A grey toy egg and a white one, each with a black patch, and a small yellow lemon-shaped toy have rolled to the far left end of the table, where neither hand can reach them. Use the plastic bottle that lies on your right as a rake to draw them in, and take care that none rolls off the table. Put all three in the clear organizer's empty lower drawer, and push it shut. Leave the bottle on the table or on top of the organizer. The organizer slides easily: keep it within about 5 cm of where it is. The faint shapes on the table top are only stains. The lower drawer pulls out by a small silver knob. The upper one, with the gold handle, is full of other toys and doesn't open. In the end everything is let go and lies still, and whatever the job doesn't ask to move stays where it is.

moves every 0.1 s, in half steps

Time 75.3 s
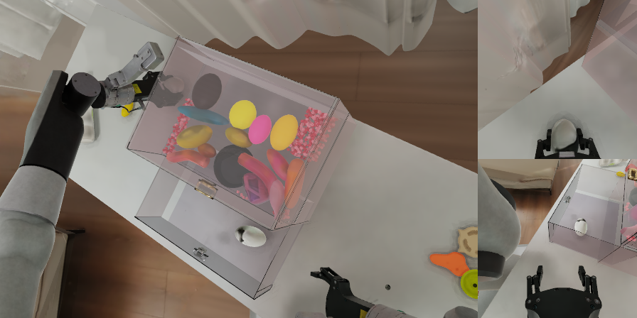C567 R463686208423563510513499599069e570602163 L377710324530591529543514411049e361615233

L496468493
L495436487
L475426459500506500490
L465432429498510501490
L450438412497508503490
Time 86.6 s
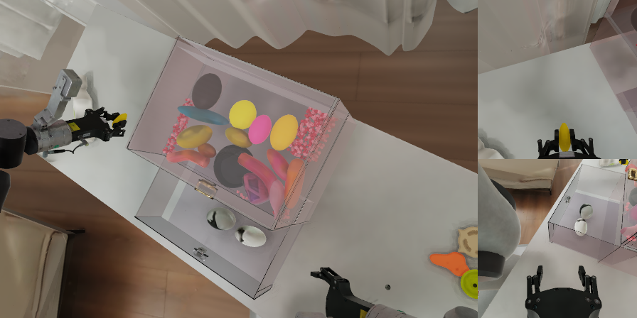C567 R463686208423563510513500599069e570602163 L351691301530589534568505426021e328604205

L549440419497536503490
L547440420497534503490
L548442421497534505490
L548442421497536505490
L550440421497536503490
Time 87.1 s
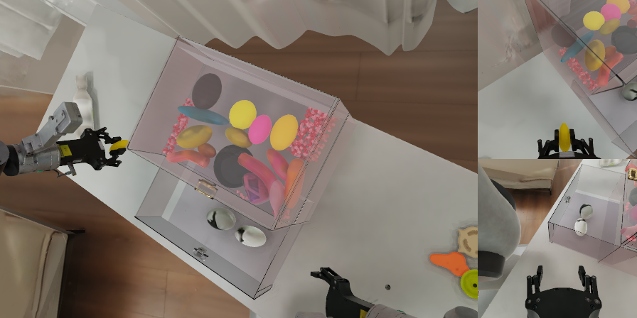C567 R463686208423563510513500599069e570602163 L364675281536591521542505409021e320590195

L548440421497534503490
L548440421499534502490
L548438421499536504490
L548438421497536505490
L549438425499534502490
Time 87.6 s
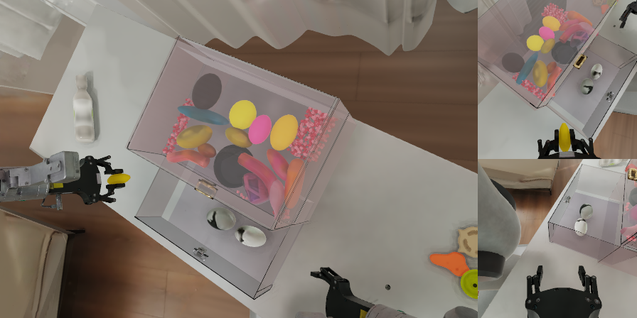C567 R463686208423563510513500599069e570602163 L377660261538592507512503401021e318578189

L547438428499534502490
L537450443499526502490
L527462462501520502490
L513482478501510502490
L504494493
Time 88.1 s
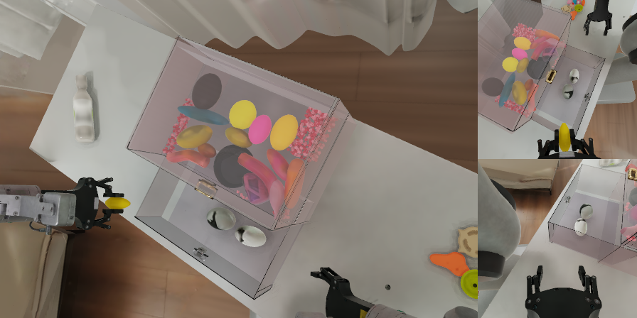C567 R463686208423563510513500599069e570602163 L384651250537593500494502400021e317572186

hold
hold
hold
L502510506e500510506
L503540518502504499490e501534520
L506584530501508498490e505564536
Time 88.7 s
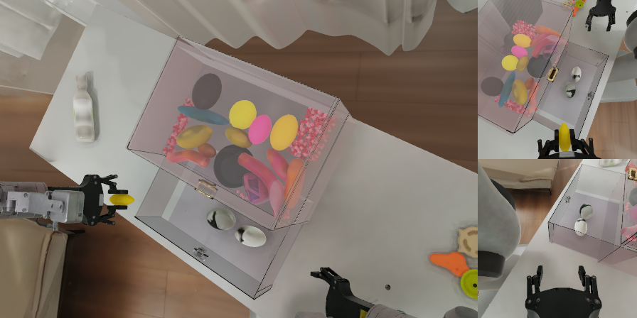C567 R463686208423563510513500599069e570602163 L383657253536593501492504400021e318577189

L516624529499512496490e515590548
L528656513496518499490e527606555
L544674493494524502490e537612554
L556670475494528502490e548608550
L558652462492528502490e549596539
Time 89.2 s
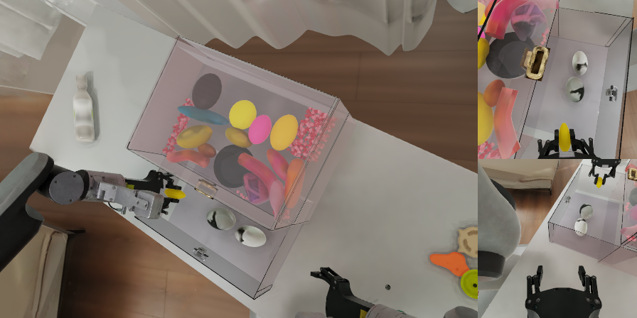C567 R463686208423563510513500599069e570602163 L391696255534594493473502404021e325601201

L552620460494524502490e545574530
L538574470496516501490e531546517
L516530483498508501490e514518507
L505508495
hold
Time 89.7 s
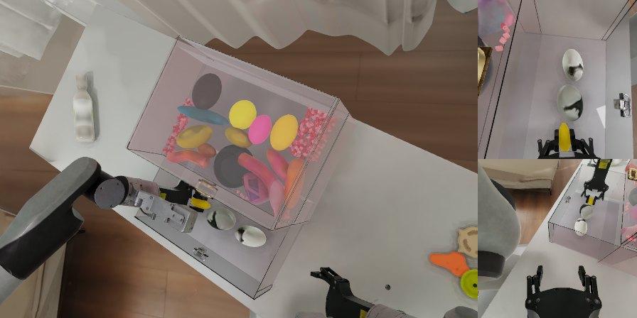C567 R463686208423563510513500599069e570602163 L397708250532594488463500407021e331610204

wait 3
L499500498500500500526
L499500498500500500526
L499500498500500500522
L499500498500500500505
hold
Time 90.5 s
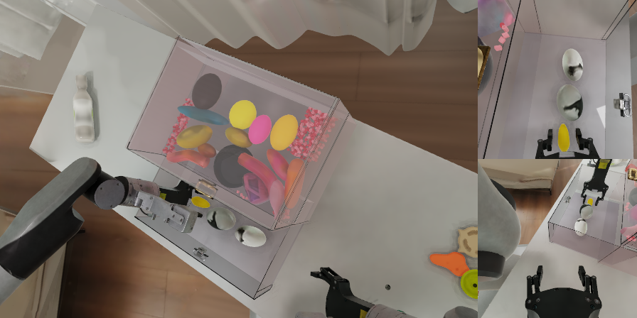C567 R463686208423563510513500599069e570602163 L397708250532594488463501407045e330609204

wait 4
L500468500
L501434502
L499408504499498498500
L499400502501496498500
L492416492502488493500
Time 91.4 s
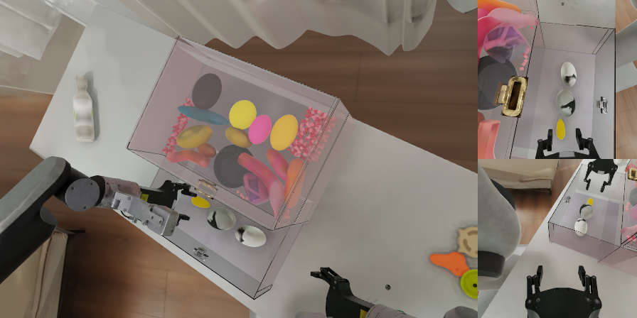C567 R463686208423563510513500599069e570602163 L397690249535593488466501406045e325600201

L489434480501482489500
L481456466498476486500
L481466459497472482500
L476470457497470482500
L476470455498470484500
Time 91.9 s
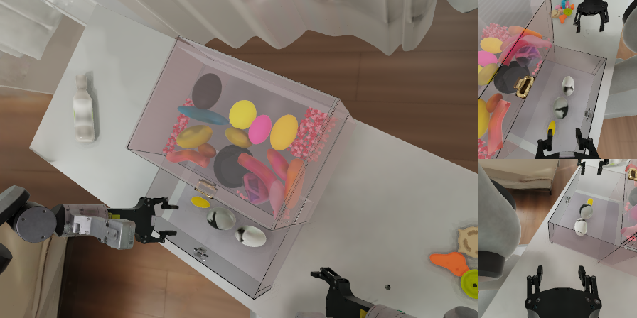C567 R463686208423563510513500599069e570602163 L394679241551586498490504401045e318582190

L475470453496470485500
L477472450495472483500
L477472452497472482500
L477472452495470483500
L482480461495476487500
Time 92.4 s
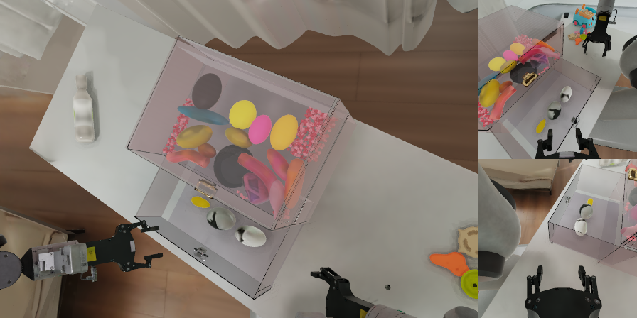C567 R463686208423563510513500599069e570602163 L390671230564576512517501401045e318560183

L486486471498484492500
L494492485499492496500
L496498493
hold
hold
L500510494501494496500
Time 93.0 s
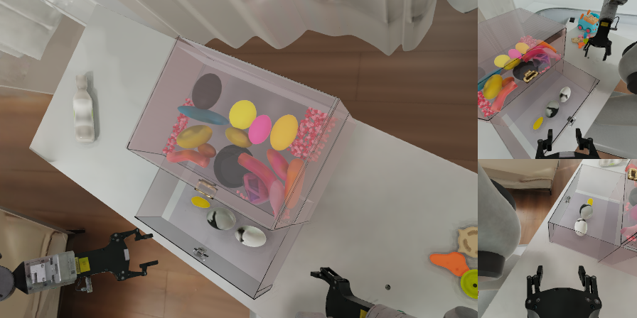C567 R463686208423563510513500599069e570602163 L389670228566574516523500403045e320556182

L499522490502488493500
L498528486502484493500
L499518490501490496500
L501518487501490496500
L500522492502486493500
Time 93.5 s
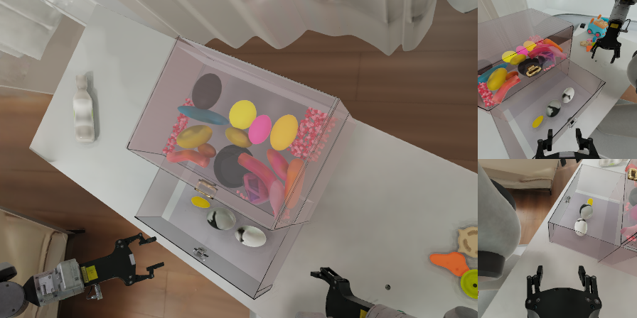C567 R463686208423563510513500599069e570602163 L389675226567570525534501406045e319559183

L500528485502484491500
L499520490501490496500
L499520488501492496500
L497522490504488493500
L500528485502484493500
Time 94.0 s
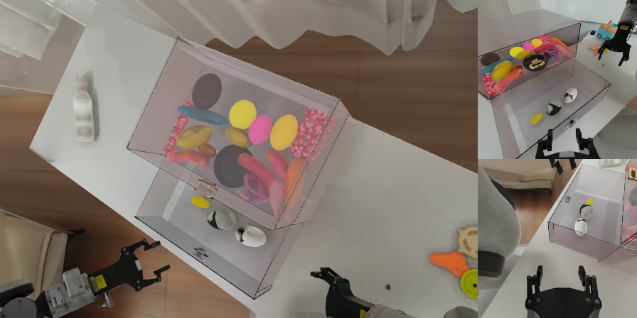C567 R463686208423563510513500599069e570602163 L388680223567565535545502411045e318565184

L501520489501490496500
L503520495500488494500
L501524502504482491500
L501522498502486493500
L501524498502486493500
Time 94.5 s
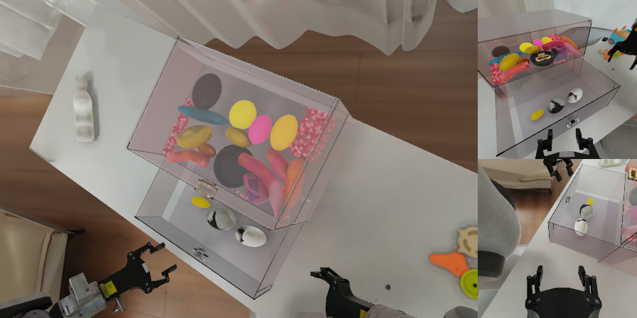C567 R463686208423563510513500599069e570602163 L388685223566560545556501417045e317572185

L501526504504480491500
L503522497502486493500
L507518504499494496500
L510518516
L508512516
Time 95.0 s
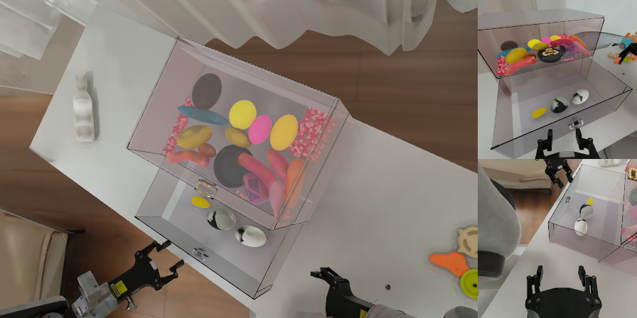C567 R463686208423563510513500599069e570602163 L390690224564557551563499422045e317580186

L511502520
L513500526
L519496532
L519496532
L519496532
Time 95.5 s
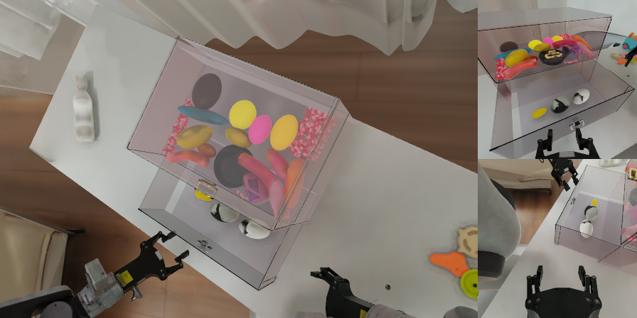C567 R463686208423563510513500599069e570602163 L392691230564558551563499422045e318582186

L519496532
L512496524
L512496524
L515496527
L519496532
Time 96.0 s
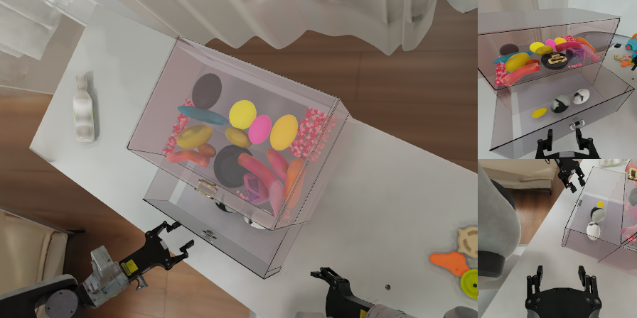C567 R463686208423563510513500599069e570602163 L395691235564558551563499422045e318584187

L519496532
L519496532
L519496532
L512496524
L512496524
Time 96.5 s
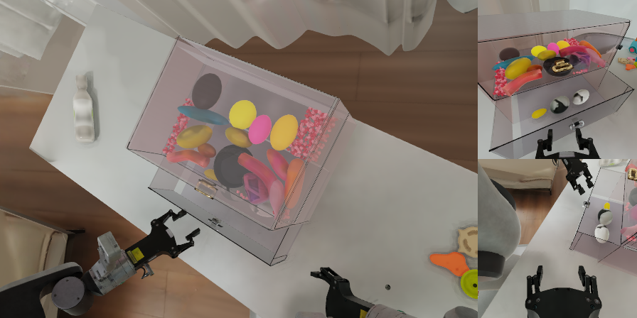C567 R463686208423563510513500599069e570602163 L399691241564558551563499422045e318587188

L513498528
L517496533
L517496533
L517496533
L517496533
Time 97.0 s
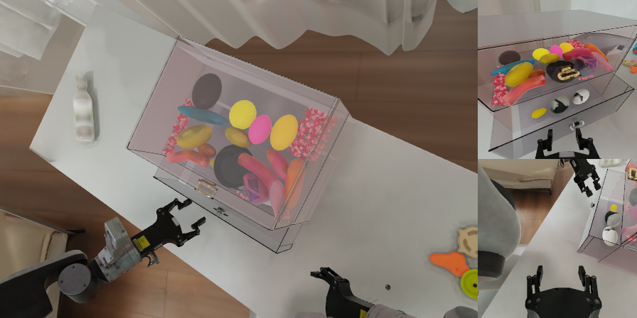C567 R463686208423563510513500599069e570602163 L402691247564558551563499422045e319590189

L512496524
L512496524
L513496528
L517494533
L517496535
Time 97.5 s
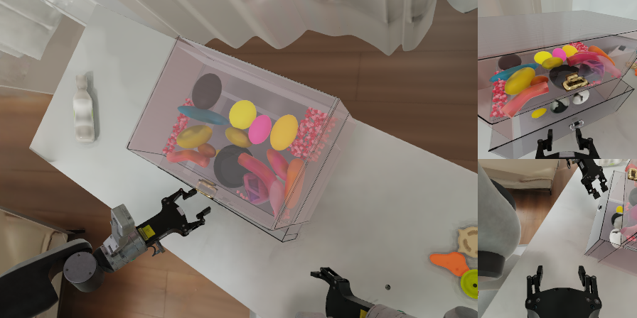C567 R463686208423563510513500599069e570602163 L406691252564558551563499422045e320593191

L517496535
L517496533
L512496524
L512494524
L513496528
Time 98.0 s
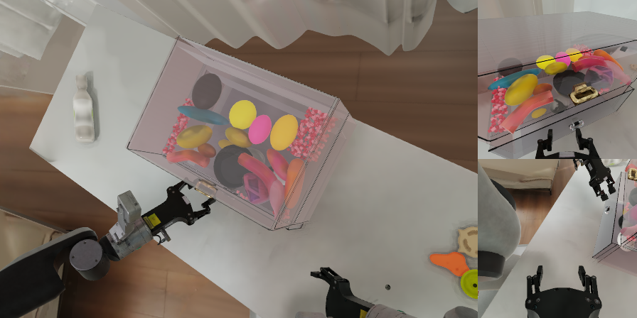C567 R463686208423563510513500599069e570602163 L409691258564558551563499422045e321596192

L510496522
L506496515
L505496511
L504496509
L502496508
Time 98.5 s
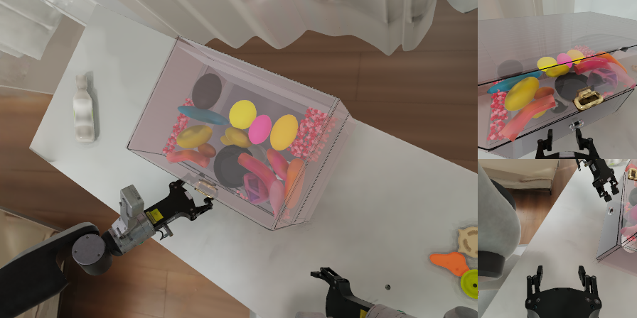C567 R463686208423563510513500599069e570602163 L410691260564558551563499422045e322596193

L494482491
L483466475
L471454454501500502524
L466444441501500502524
L463440437500500500516
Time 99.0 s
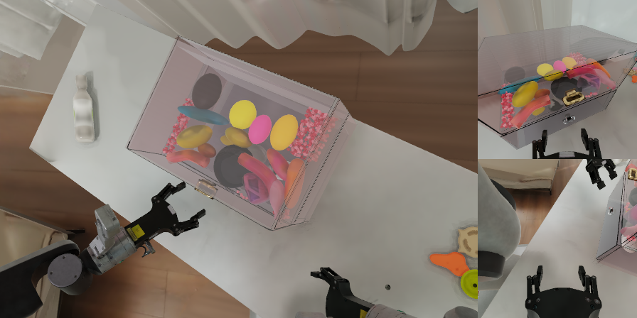C567 R463686208423563510513500599069e570602163 L406681253565556552563500422066e318586189

L464444439
L476470463
L490492486
hold
hold
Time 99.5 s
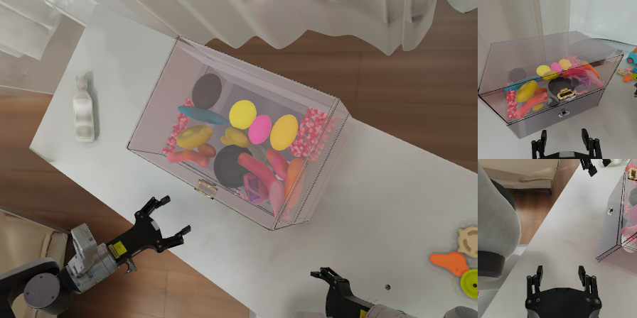C567 R463686208423563510513500599069e570602163 L401674245564556552563500422069e317575186

hold
hold
hold
hold
hold
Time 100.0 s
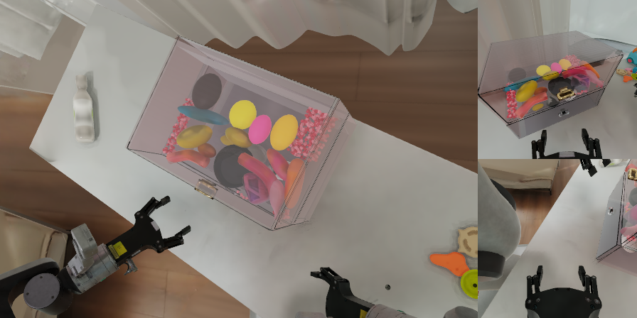C567 R463686208423563510513500599069e570602163 L401674245564557551563500422069e317574186

hold
hold
hold
hold
hold
